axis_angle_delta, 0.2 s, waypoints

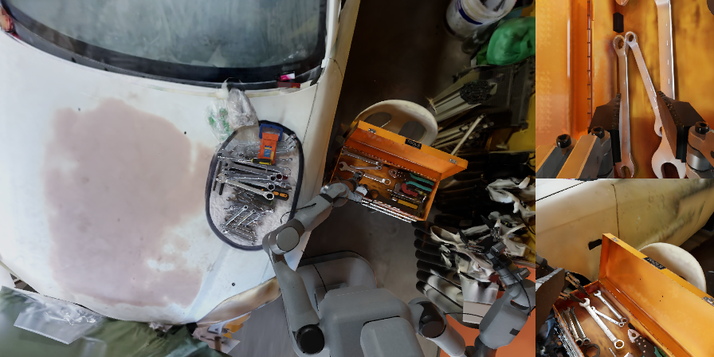R 300 -457 132, 90 35 -26, 36 -93 -1, 100. L 548 -191 -244, 27 -59 -76, -73 39 -56, 26. Camera 514 274 1492, 5 -1 -100, -16 -99 0

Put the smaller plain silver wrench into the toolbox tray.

left position: -0.2 2.2 5.8; rotation: 0.59 0.72 0.37 1.2; gripper: 2.5
